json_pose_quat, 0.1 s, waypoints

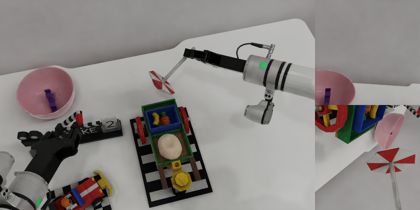R 524 -114 204, 66 70 -27, -26 55 80, 8. L 404 182 205, 81 -41 -42, -28 -90 33, 31. Camera 111 68 804, 45 -11 -89, -25 -97 0
{"right": {"position": [0.524, -0.114, 0.204], "rotation": [0.379, 0.064, 0.794, 0.470], "gripper": 0.008}, "left": {"position": [0.404, 0.182, 0.205], "rotation": [0.219, 0.843, -0.039, 0.490], "gripper": 0.031}}

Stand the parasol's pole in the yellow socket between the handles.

{"right": {"position": [0.507, -0.094, 0.216], "rotation": [0.318, 0.160, 0.749, 0.559], "gripper": 0.000}, "left": {"position": [0.392, 0.150, 0.219], "rotation": [0.282, 0.788, -0.026, 0.546], "gripper": 0.030}}
